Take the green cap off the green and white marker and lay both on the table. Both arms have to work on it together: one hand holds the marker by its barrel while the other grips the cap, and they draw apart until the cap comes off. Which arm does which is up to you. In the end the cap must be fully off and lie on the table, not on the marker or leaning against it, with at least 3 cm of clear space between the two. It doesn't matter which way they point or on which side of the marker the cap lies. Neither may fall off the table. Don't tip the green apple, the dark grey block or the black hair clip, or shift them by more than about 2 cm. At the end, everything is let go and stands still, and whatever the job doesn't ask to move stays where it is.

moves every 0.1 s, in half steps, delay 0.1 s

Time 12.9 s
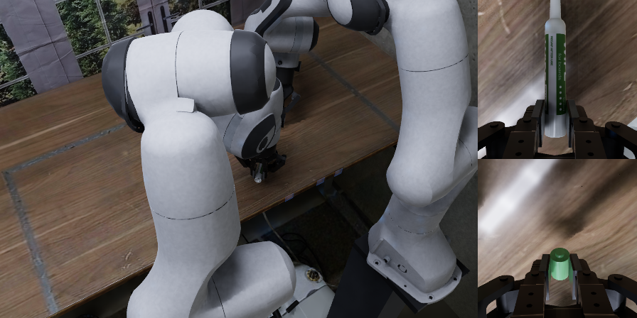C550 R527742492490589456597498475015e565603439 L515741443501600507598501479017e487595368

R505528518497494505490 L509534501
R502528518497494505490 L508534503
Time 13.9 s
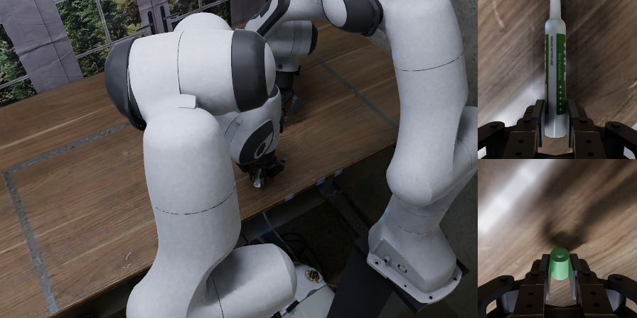C550 R528745491492589455597497476015e564605440 L515745442501600507597500477017e487596370

R499518519500496507490 L509522509
R499518516498496506490 L509520509
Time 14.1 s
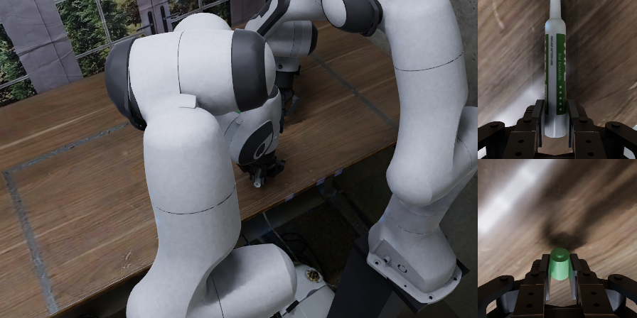C550 R528746492492589455597497477015e564605441 L515745442501600508597500477017e487596371

R495514511498498506490 L507516507
R492508504 L504508508
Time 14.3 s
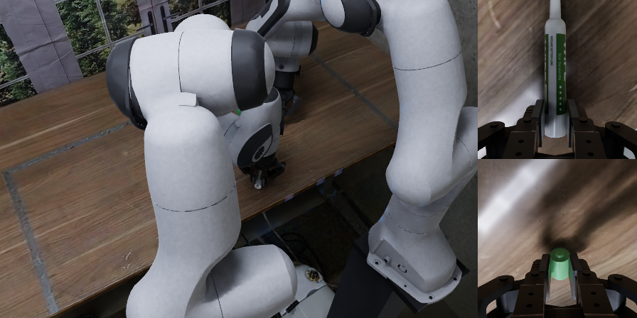C550 R529747494491589455598498478015e564606442 L516747442502600508597500477017e487597372

R493500500 L502506504
R493500495
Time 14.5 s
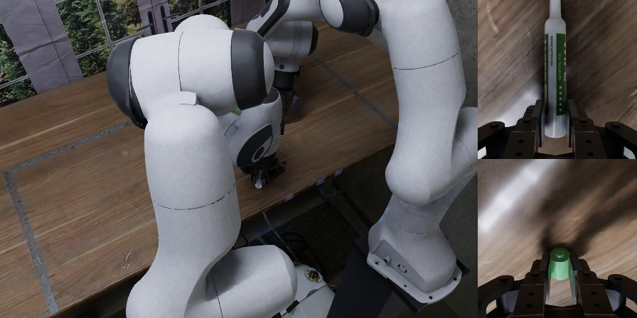C550 R528748494490589455598500478015e564607443 L516747443502600509597500477017e487598373

R496500495
R497500493
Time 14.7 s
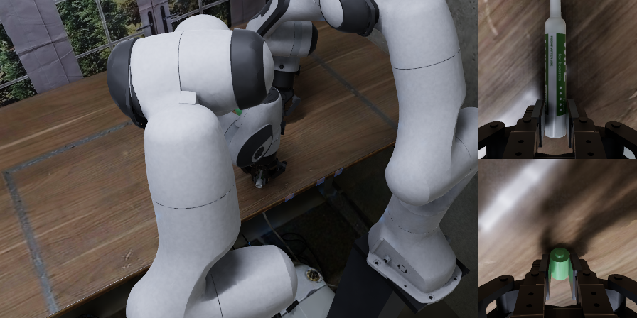C550 R528748495490588455598500478015e564607443 L516747444502600509597500477017e487598373

R499500494
R501500496
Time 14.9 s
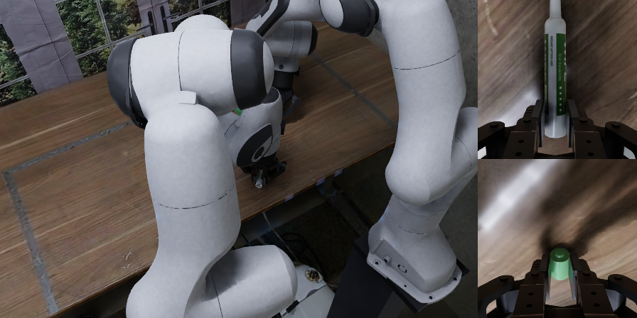C550 R528748494489588454598500478015e564607443 L516748444502600509597500477017e487598373

R501500496
R501500496
R502500497498500499525 L500500497498500499523
R502500497498500499525 L500500497498500499523
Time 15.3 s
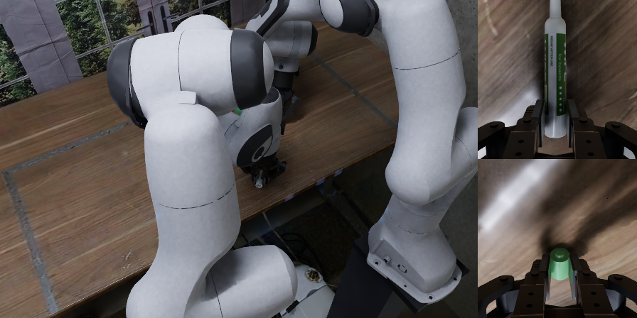C550 R528748494489588454598500478015e564607443 L516748444502600509597500477017e487598373

R502500497498500499525 L500500497498500499523
R502498497500500500516 L498498499500500500514
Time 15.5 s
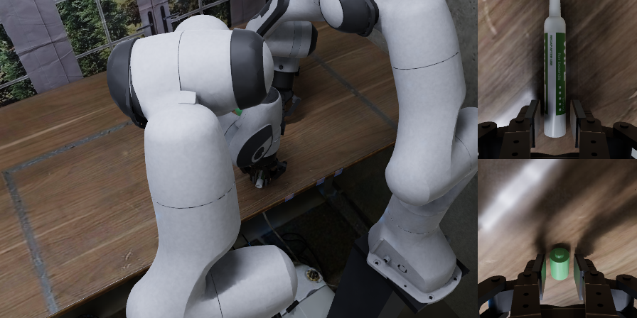C550 R528748494490588454598500478030e563608443 L516748443502600508597500477031e487598374

R500496500 L498494503
R500494500 L497490505
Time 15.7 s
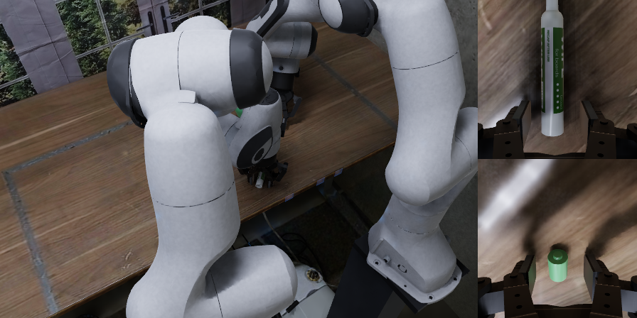C550 R528748494490588454598500478040e563608444 L517749442502600508597499477040e486599374

R500494500 L497490505
R500494500 L497490505
R500494500 L497490505
R500494500 L497490505
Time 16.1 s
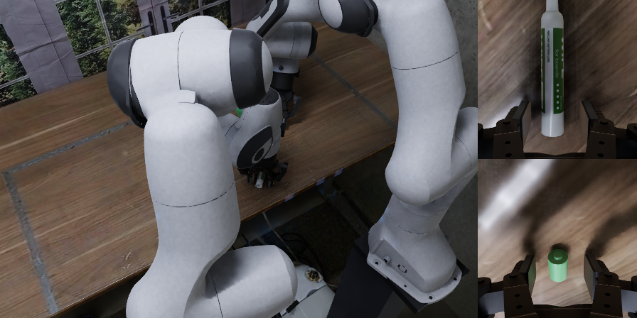C550 R528748494490588454598500478040e563608444 L517749443502600508597499477040e486599374

R500494500 L496490502
R500494500 L496492499
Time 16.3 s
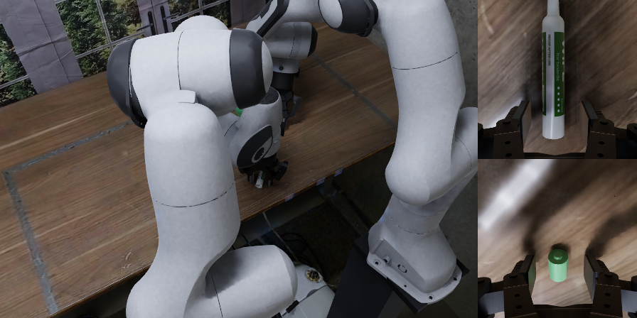C550 R528748494490588454598500478040e563608444 L517749443502600508597499478040e486599374

R500482500 L497480498
R500472500 L498470496
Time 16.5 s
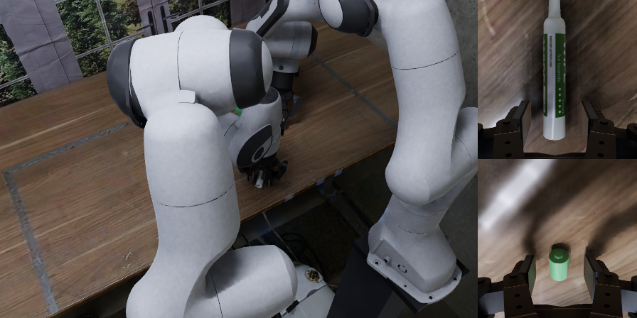C550 R528748494489588454598500478040e563608443 L516748444502600508597500478040e486599374

R502444497500500500511 L499442494499500502511
R505422496500500497511 L500418490497500500511
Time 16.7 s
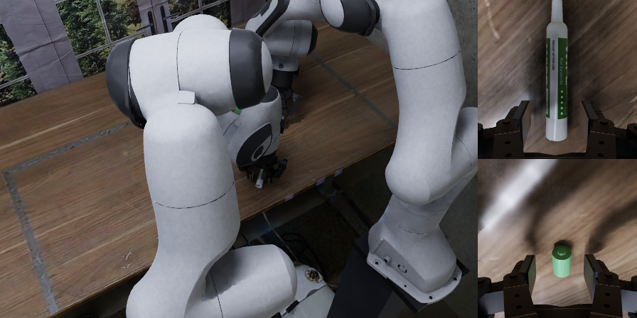C550 R527746494489588454598501478040e564607443 L516747445502600509598500478040e486598373

R509406494500500497527 L498402486497502500528
R515400493499502494517 L495396482498502503517
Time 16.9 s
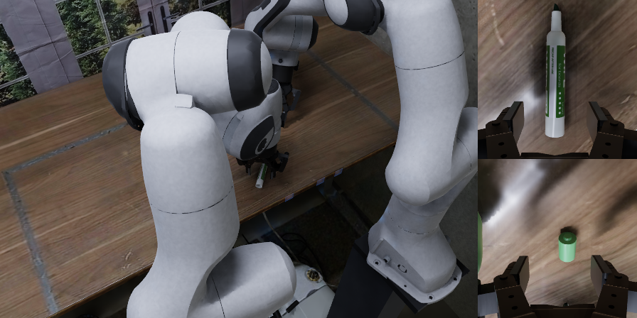C550 R526741495487588454598503478051e566604441 L517741446503600509598499479051e486596369

R519416491501502491525 L491414474498502503524
R521438490500502490512 L493434471498502503513
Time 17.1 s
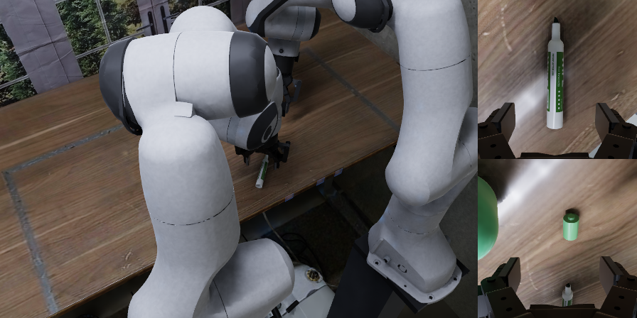C550 R525733495486588454598504478066e568601438 L517734447503600509598499479066e488592364

R522468489501502488509 L496464471498502503508
R522490489499502487500 L498486472
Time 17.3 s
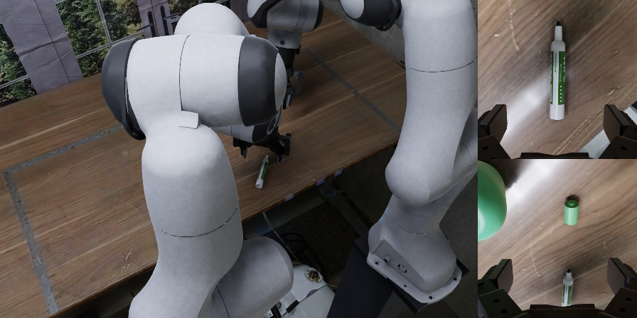C550 R525727495485588454597505478076e570599436 L516728447502600510598500479076e490589359

R521504490499502487500 L501500474
R520508492499502487500 L502504477
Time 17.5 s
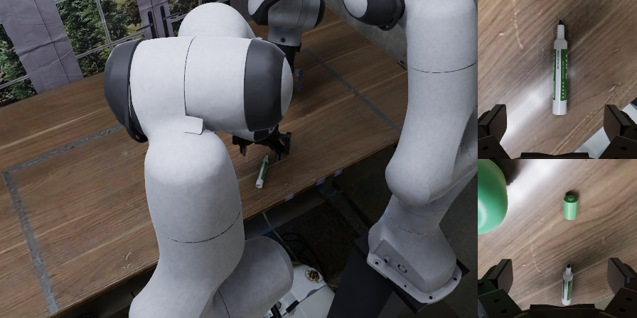C550 R525726495485588454597505478076e571598435 L516727446500599510598502479076e491589357

R519508494499500487500 L503504478
R518506495501500488500 L504502481
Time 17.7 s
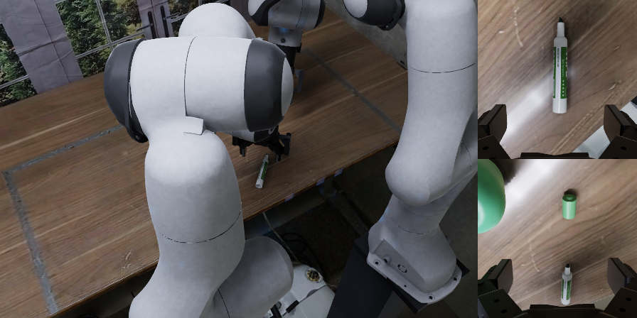C550 R526726494486588454597504478076e571598435 L516727445501600510598502479076e491588356

R515504496500500493500 L501500484
R510502497 L501498488
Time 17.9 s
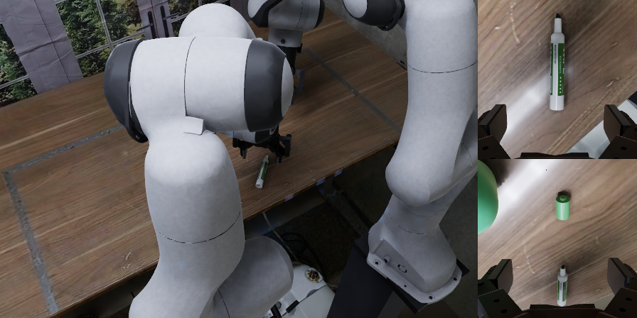C550 R527727494488588454598501478076e571598435 L516727444502600509598500479076e491588356

R506502499 L499496494
L498496499
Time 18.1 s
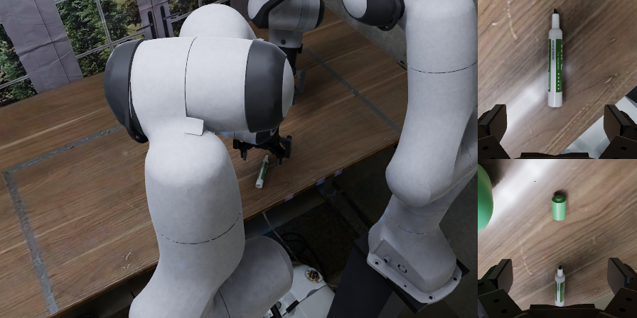C550 R528727494489588454598500478076e570598435 L516728443502600508598500478076e491588356

hold
hold
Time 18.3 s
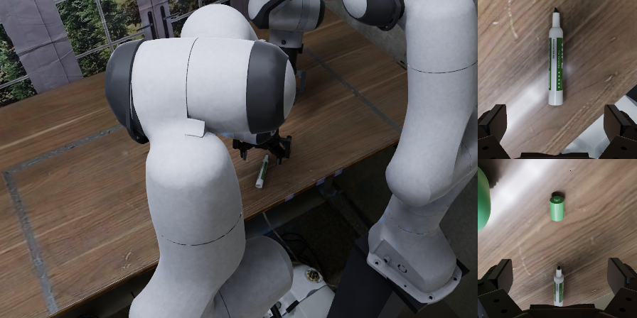C550 R528727494490588454598500478076e570598435 L516727443501600508598500478076e492588355

hold
hold
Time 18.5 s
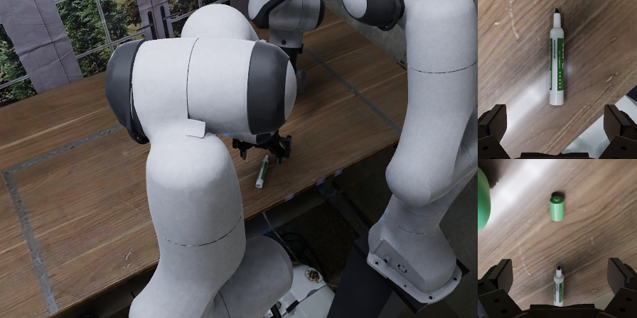C550 R528727494490588454598500478076e570598435 L516727443501600508598501478076e492588355

hold
hold
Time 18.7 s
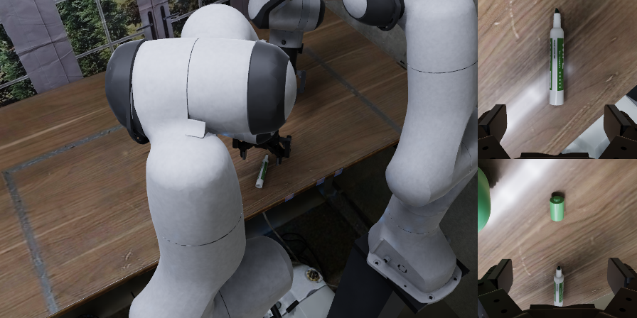C550 R528727494490588454598500478076e570598435 L516727443501600508598501478076e492588355

hold
hold
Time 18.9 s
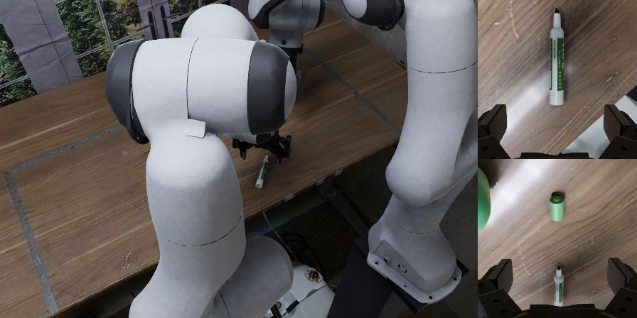C550 R528727494490588454598500478076e570598435 L516727443501600508598501478076e492588355

hold
hold
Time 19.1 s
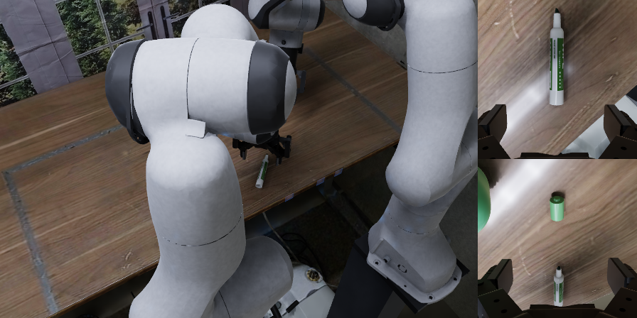C550 R528727494490588454598500478076e570598435 L516727443501600508598501478076e492588355

hold
hold
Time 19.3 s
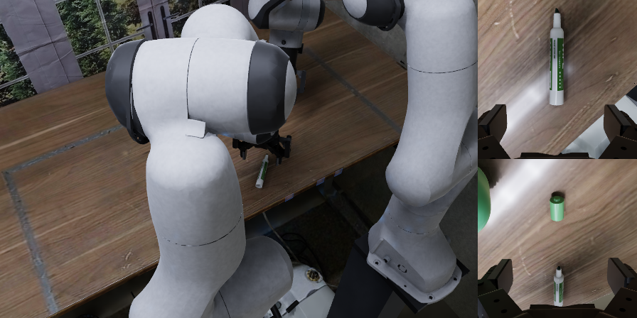C550 R528727494490588454598500478076e571598435 L516727443501600508598501478076e492588355

hold
hold
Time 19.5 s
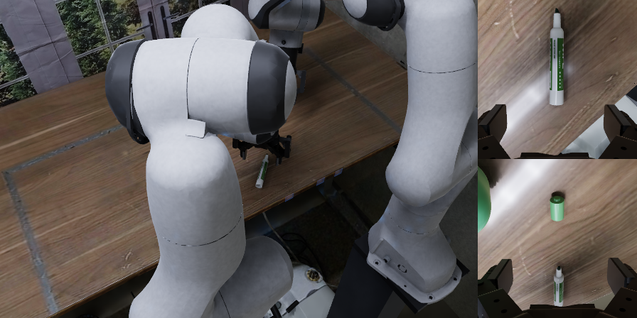C550 R528727494490588454598500478076e571598435 L516727443501600508598501478076e492588355

done
